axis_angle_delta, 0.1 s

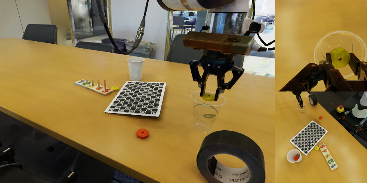R 497 -387 123, 0 -1 -100, 25 97 -1, 37. Camera -9 -370 352, 83 35 -43, 39 -92 1

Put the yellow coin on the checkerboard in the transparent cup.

position: -0.2 0.2 -1.9; rotation: 0.94 -0.34 0.05 0.1; gripper: 0.0
